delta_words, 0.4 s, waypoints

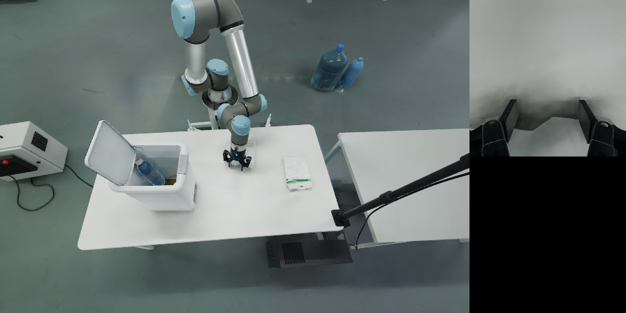R 12 947 453, -6 98 -19, -95 0 30, 65. Camera 959, 0 88 48, 100 -1 0

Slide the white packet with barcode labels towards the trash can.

R right 12 up 1 away 24 ccw 3 open 1
